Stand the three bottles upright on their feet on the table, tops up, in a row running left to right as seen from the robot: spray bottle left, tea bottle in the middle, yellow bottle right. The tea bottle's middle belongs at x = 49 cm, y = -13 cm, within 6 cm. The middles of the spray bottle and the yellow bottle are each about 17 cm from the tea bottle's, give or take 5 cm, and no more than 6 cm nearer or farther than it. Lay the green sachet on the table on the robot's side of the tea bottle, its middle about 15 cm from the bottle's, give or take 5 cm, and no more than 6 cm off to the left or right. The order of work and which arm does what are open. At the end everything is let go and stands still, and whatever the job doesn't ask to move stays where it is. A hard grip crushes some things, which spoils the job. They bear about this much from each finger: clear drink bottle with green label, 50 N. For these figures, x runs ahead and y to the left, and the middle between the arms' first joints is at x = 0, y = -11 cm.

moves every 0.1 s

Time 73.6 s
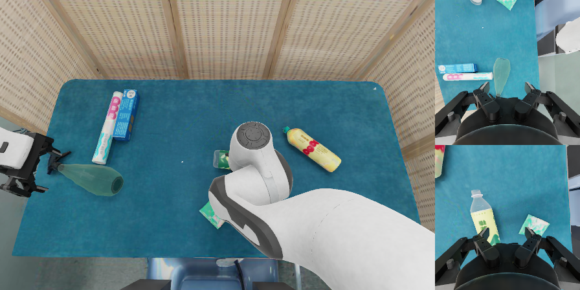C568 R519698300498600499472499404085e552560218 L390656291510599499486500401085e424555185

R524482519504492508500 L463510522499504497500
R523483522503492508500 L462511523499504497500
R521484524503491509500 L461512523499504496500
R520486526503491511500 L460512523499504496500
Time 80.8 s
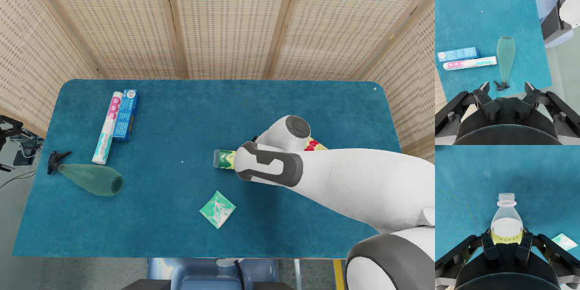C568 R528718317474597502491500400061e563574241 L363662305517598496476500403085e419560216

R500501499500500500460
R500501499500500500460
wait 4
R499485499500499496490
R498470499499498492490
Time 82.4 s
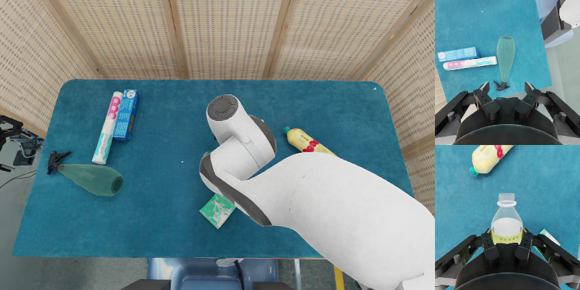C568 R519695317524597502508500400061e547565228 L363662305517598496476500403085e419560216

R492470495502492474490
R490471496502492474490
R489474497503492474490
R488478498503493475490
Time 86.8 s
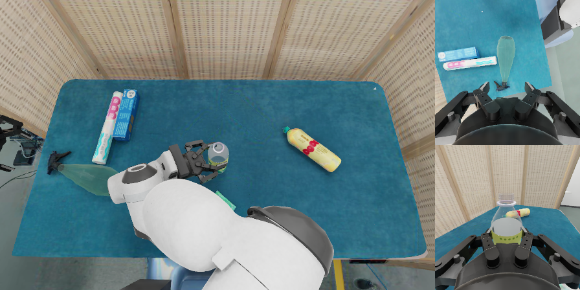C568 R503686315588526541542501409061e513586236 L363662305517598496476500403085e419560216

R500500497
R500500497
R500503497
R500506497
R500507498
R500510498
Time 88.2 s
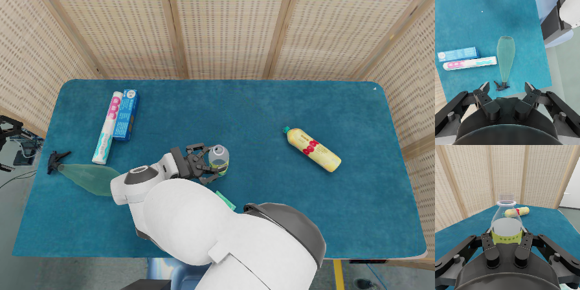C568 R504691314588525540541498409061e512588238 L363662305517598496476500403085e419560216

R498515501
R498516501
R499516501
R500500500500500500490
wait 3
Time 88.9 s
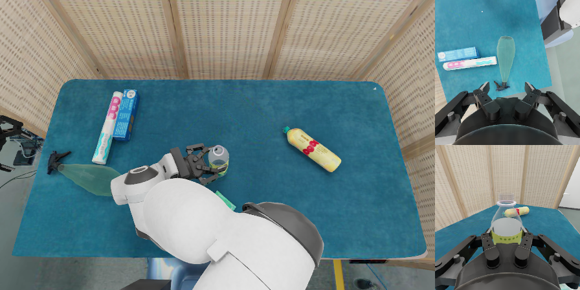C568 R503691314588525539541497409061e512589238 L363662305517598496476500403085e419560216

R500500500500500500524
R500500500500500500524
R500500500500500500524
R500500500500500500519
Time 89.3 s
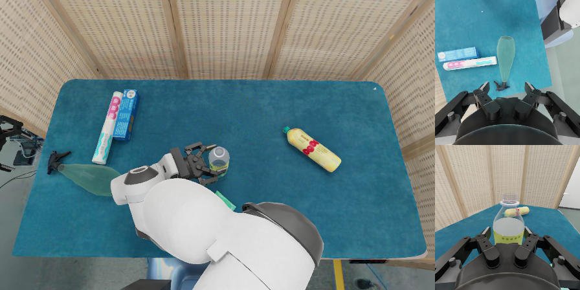C568 R503691314588525540541497409081e512589238 L363662305517598496476500403085e419560216

R500500500500500500507
hold
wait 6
R488497495
R476494489
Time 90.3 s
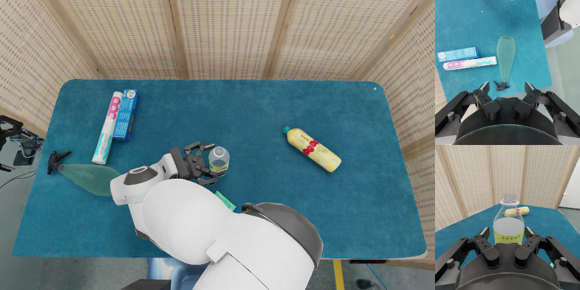C568 R502691313588525540541498409085e511589237 L363662305517598496476500403085e419560216

R465490484
R457488480
R455489480
R479476490499507504500
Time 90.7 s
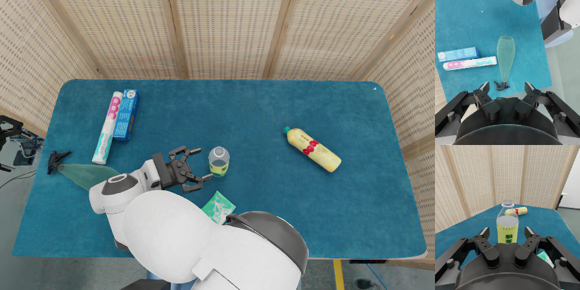C568 R491686307588525540542498409085e508589234 L363662305517598496476500403085e419560216

R504463502497513508500
R530453515497517511500
R547444523496518513500
R556441524497518514500
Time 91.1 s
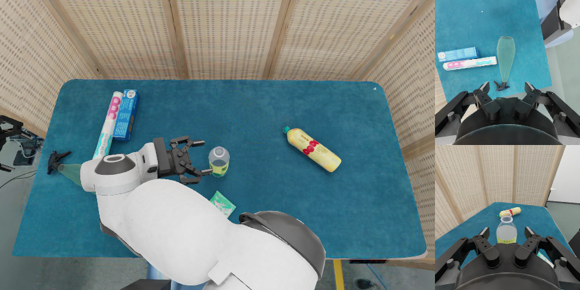C568 R496674311591533525527498404085e513584234 L363662305517598496476500403085e419560216

R558441521498518514500
R557447518499517515500
R556454518500517515500
R551468517500515514500
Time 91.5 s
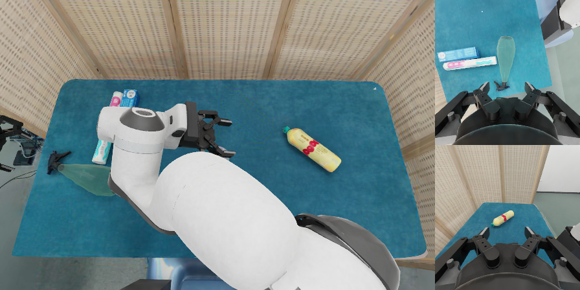C568 R512658316589544508509499400085e524576233 L363662305517598496476500403085e419560216

R548479518501514514500
R544487517501513513500
R543497517501513512500
R543503518501513512500
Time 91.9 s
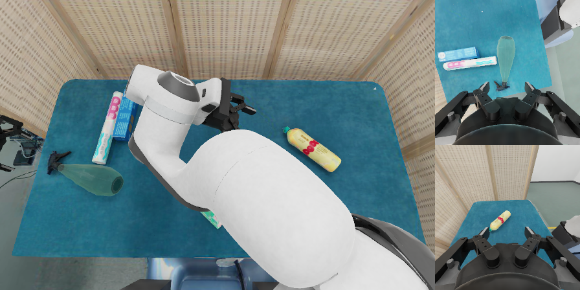C568 R526652322583555494493499400085e531573233 L363662305517598496476500403085e419560216

R542506518502513511500
R541513518503513511500
R540518518503513511500
R539523518503513511500
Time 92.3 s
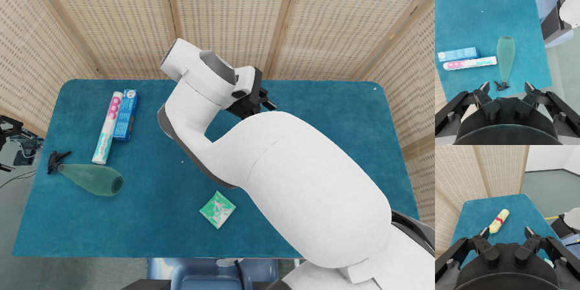C568 R540655327574564482477499403085e537573236 L363662305517598496476500403085e419560216

R527520514502509508500
R525525515503509507500
R524531516503509507500
R527536517503510507500
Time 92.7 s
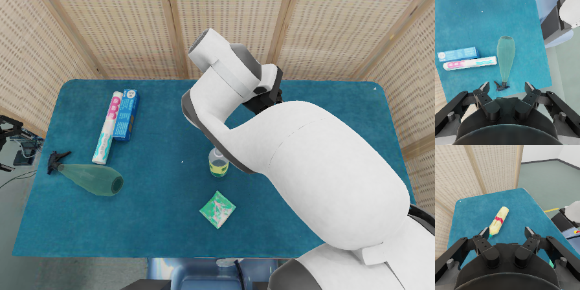C568 R548660330568569477470499405085e541574239 L363662305517598496476500403085e419560216

R522530515503508505500
R524532515504509505500
R524534515505510506500
R526538516505512507500
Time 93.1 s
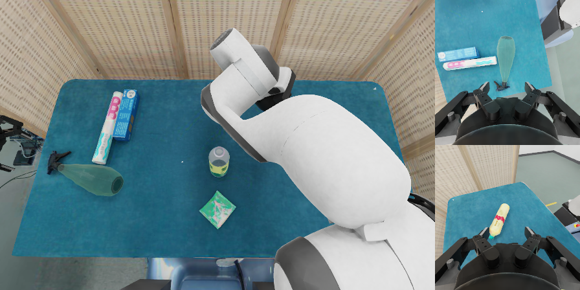C568 R556669333562574473462498408085e544577243 L363662305517598496476500403085e419560216

R521530513505510505500
R523532513505511505500
R523535514505511505500
R525539514506512506500
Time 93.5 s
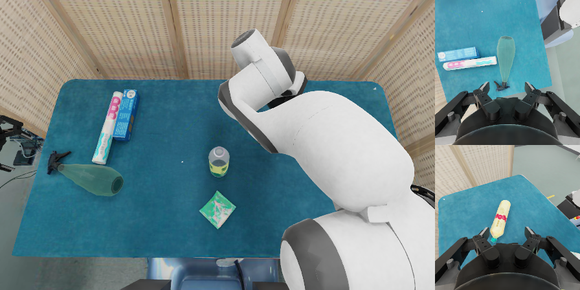C568 R563678336555578470454498411085e547580247 L363662305517598496476500403085e419560216

R520532512505510504500
R522535512505511504500e509516515
R521536511506512504500
R521537512506512505500
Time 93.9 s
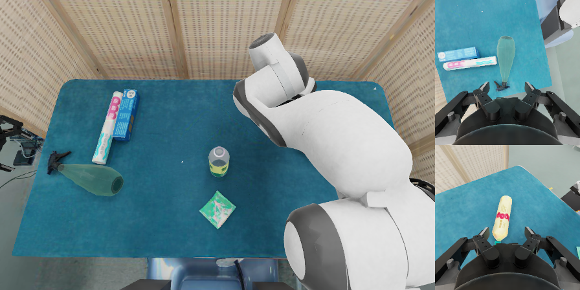C568 R569687338548581468447498415085e550584251 L363662305517598496476500403085e419560216

R520533510505510504500
R517530508505509503500
R513527507505509503500
R510524505505508503500
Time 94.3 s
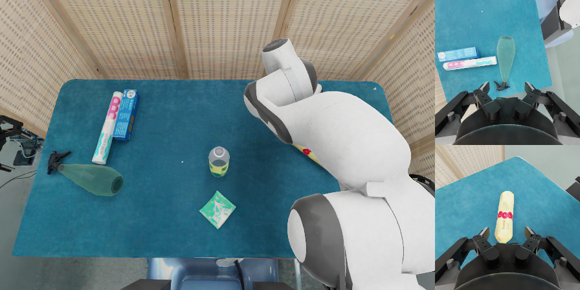C568 R574695339543584467441498419085e552587254 L363662305517598496476500403085e419560216

R508520504504507502500
R508518504504506502500
R507516503503506501500
R506516503503506501500
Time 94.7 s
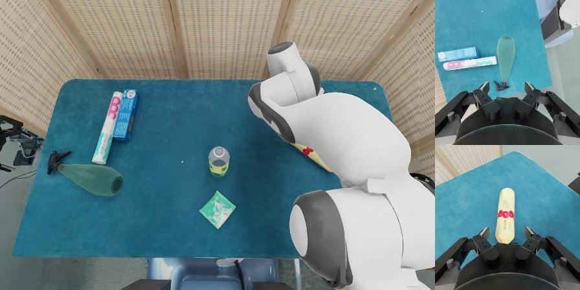C568 R576698340541585466439498421085e553588255 L363662305517598496476500403085e419560216

R506516503503506501500
R507516504504506502500
R506514504504505501500
R506511504503504501500
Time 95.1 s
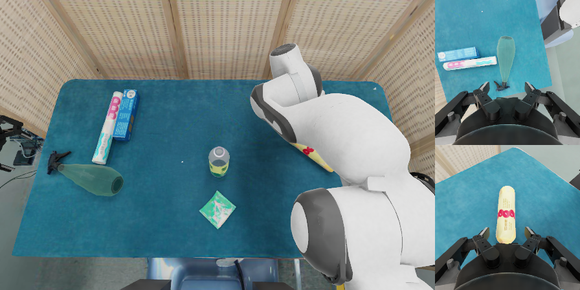C568 R577700340539586467437498422085e554589255 L363662305517598496476500403085e419560216

R504509503503504501500
R503507502502504501500
R502507502502504500500
R503507502502503500500
R503507502502503500500
R503507502502503500500
R503507502502503500500
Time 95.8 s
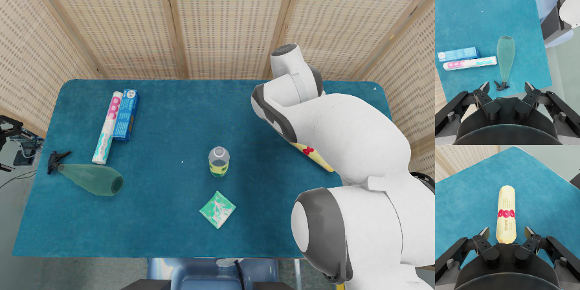C568 R577701340539586466437498422085e554589255 L363662305517598496476500403085e419560216

R503507502502503500500
R503506502502503500500
R502505502
R500502501
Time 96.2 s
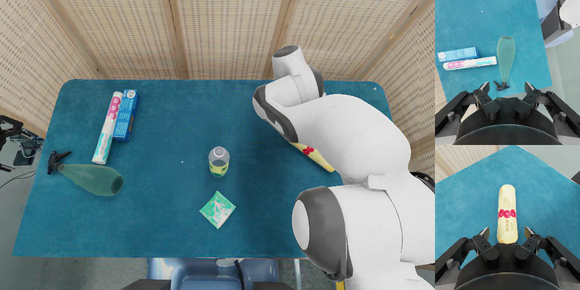C568 R578702340538586467435500424085e555590256 L363662305517598496476500403085e419560216

R499500501
R498500502
R498500502
R498500501
R498500501
R498500501
R498500501
R498500501
R498500501
hold
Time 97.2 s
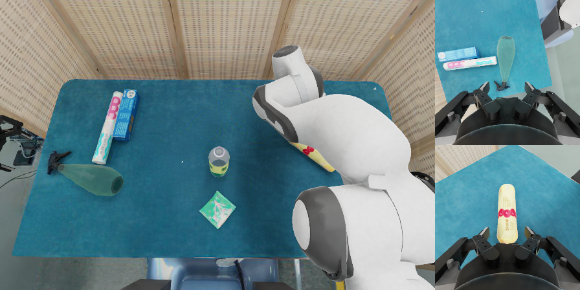C568 R577703340538586467435500424085e555590256 L363662305517598496476500403085e419560216

hold
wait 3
R504508497
R508516493
R511523490
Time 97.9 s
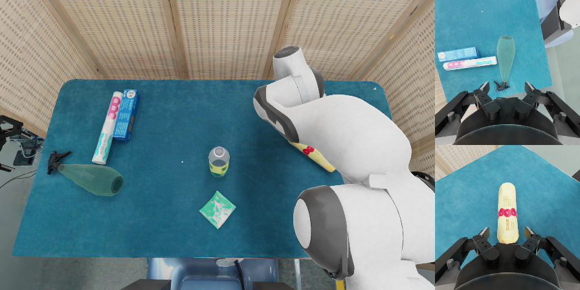C568 R578705340537587467434500424085e556590256 L363662305517598496476500403085e419560216

R513527486
R511520488
R511517488
R510513490
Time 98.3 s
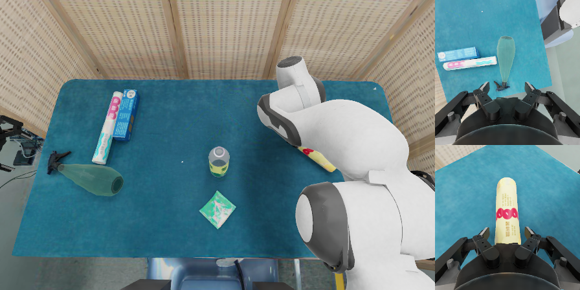C568 R580712338536587466434498425085e557592258 L363662305517598496476500403085e419560216

R510512490
R509508492500498498500
R509507492500498498500
R510507493500498497500
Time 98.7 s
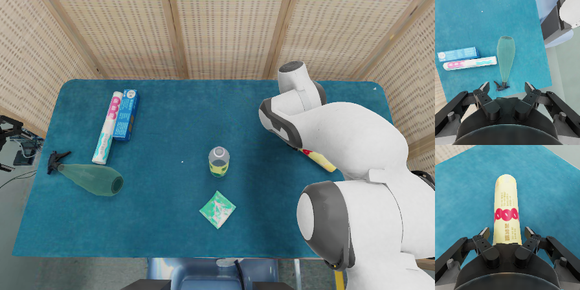C568 R581715336535587466434498425085e558593258 L363662305517598496476500403085e419560216

R510507493500498497500
R510507493500497497500
R510508492500497497500
R510507492500498497500
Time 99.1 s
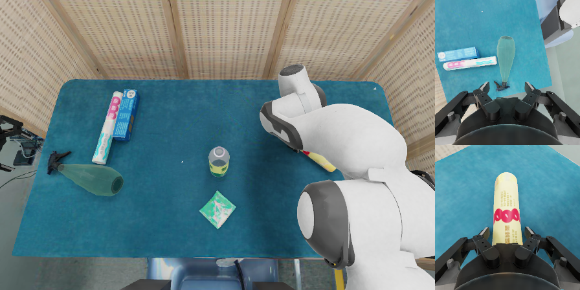C568 R582718335535587467434498425085e558593258 L363662305517598496476500403085e419560216

R509505493500498497500
R508502495500498497500
R507500496500498497500
R507498496500498497500
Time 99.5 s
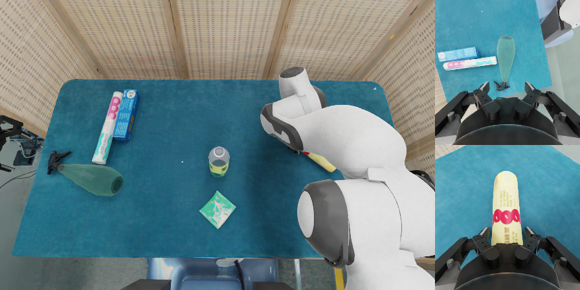C568 R583719335535587466434498425085e558594258 L363662305517598496476500403085e419560216

R507498496500498497500
R507498496500498497500
R507498496500498497500
R507498496500498497500
R505498496
R502498497
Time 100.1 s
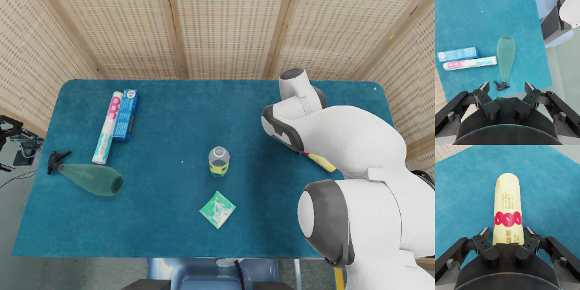C568 R585719334537587467435499424085e558594258 L363662305517598496476500403085e419560216

R500497497
R499496498
R499496499
R499496499
R499496499
R499496499
R499496499
R498496499
R498496499
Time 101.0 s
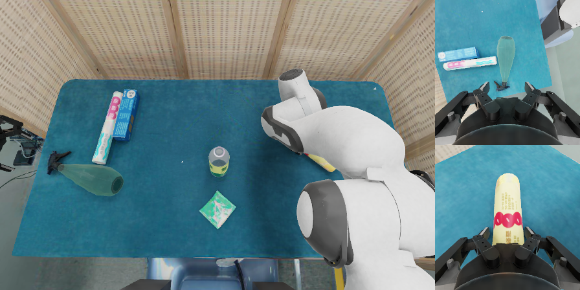C568 R585720334538586467435499424085e558594258 L363662305517598496476500403085e419559216

R499496499
R500496498
R501497498
R501499498
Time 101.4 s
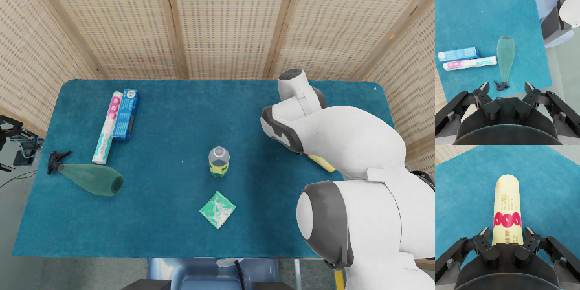C568 R585718334538586467435500424085e558593258 L363662305517598496476500403085e419559216

hold
hold
hold
hold
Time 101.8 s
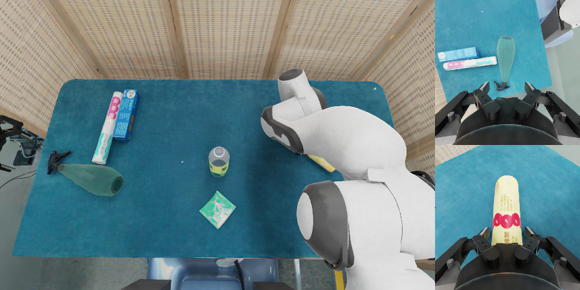C568 R585719334538586467435500424085e558593258 L363662305517598496476500403085e419559216

hold
hold
R500500501500500500460
R500500501500500500460
R500500501500500500460
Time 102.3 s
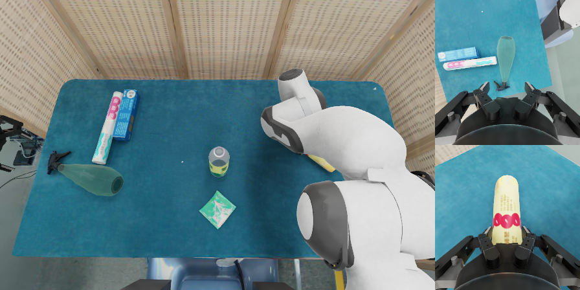C568 R585718334538586467435500424065e558593258 L363662305517598496476500403085e419559216

R500500501500500500460
R500500501500500500460
R500500501500500500460
R500500501500500500460
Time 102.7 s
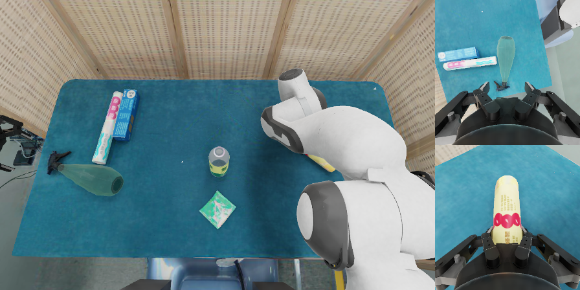C568 R585718334538586467435500424059e558592257 L363662305517598496476500403085e419559216

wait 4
R498485500503499503490
R496470499505498506490
R489454496510496513490
R483440489513494518490
R477437482514492522490
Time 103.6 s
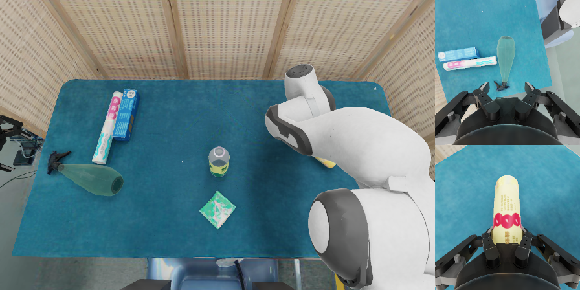C568 R582710336531593478438502422059e560584251 L363662305517598496476500403085e419559216

R474439475514491524490
R471448472514490524490
R470457472514489524490
R469465474514489524490
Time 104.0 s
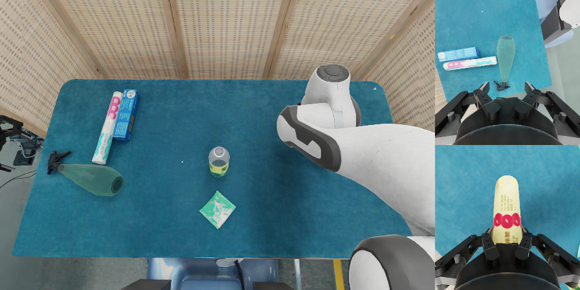C568 R573697332508599494445500417059e563570236 L363662305517598496476500403085e419559216

R470469476514489523490
R471471478514489523490
R472471480514489523490
R473472482514490523490
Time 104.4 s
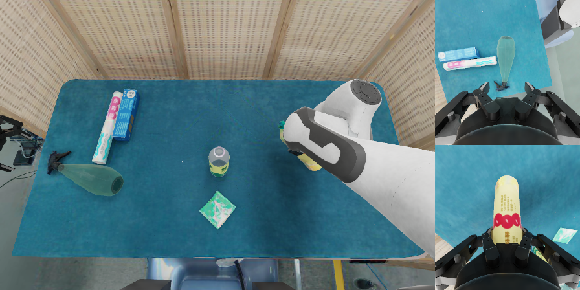C568 R564691326483598506453497412059e564564225 L363662305517598496476500403085e419559216

R474473484514490523490
R474475485513490523490
R474476486513490523490
R472478486512490524490
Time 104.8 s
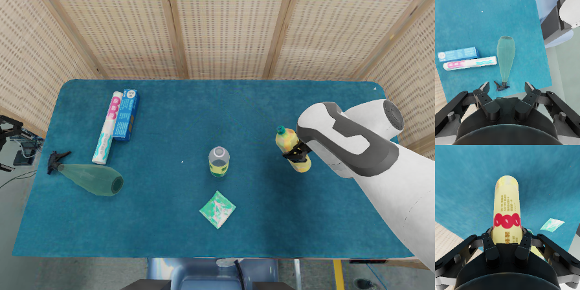C568 R556687321459590515462498408059e564561219 L363662305517598496476500403085e419559216

R471478487512491524490
R472480488511491524490
R473482490510491523490
R475485492510492522490
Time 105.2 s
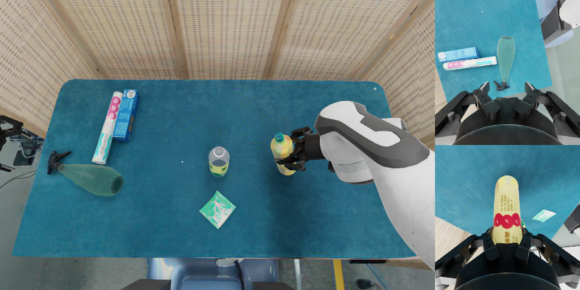C568 R549685316439577516470497405059e565560218 L363662305517598496476500403085e419559216

R476487495510493522490
R478492498509494521490
R480496500508495520490
R486497505507496515490
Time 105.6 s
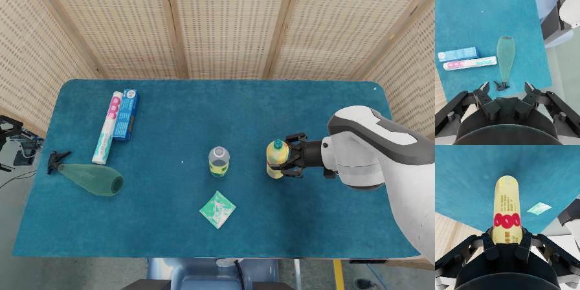C568 R543685312426565516477497403059e567561219 L363662305517598496476500403085e419559216

R488499507506497513490
R489498509506498513490
R489496511506498513490
R491496512506498512490
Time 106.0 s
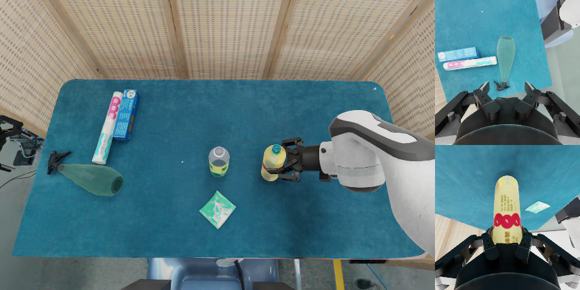C568 R541688310421560514480496402059e569563222 L363662305517598496476500403085e419559216

R493497513506499511490
R493497515506499511490
R494496515506499511490
R495494516506500509490
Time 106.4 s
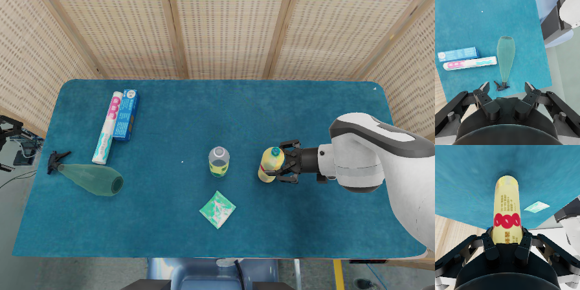C568 R540690309419556513482496402059e571564225 L363662305517598496476500403085e419559216

R496491516506500508490
R497489516506501507490
R497488516505501507490
R497488515505501507490
R497488515505501507490
R497488515505501507490
R497488515505501507490
R497488515505501507490
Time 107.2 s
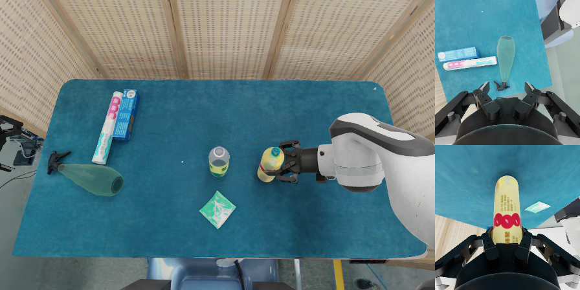C568 R540690310418555514482497402059e572565226 L363662305517598496476500403085e419559216

R496488515505501507490
R498491513504500505490
R499495509503500503490
R498497505502500502490
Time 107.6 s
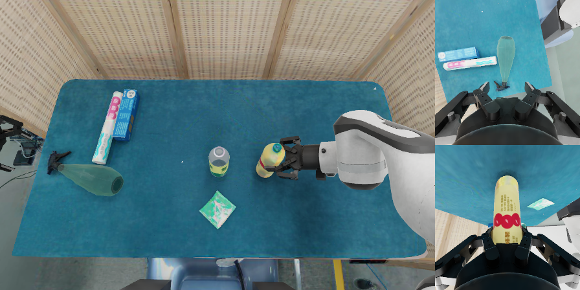C568 R540688312416552515481499402059e573566226 L363662305517598496476500403085e419559216

R498498504
R498498503
R498497503
R498500503
R498503503
R498505503
R498507504
R498508504
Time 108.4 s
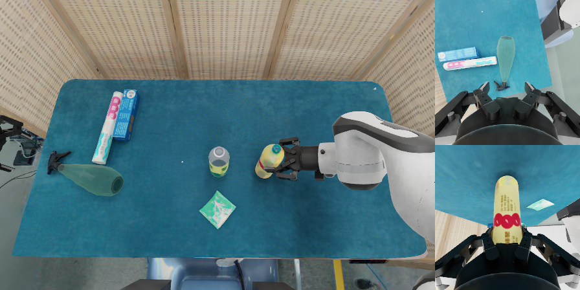C568 R539690312416551515482498402059e574566227 L363662305517598496476500403085e419559216

R499508505
R500508506
R500509506
R501509506
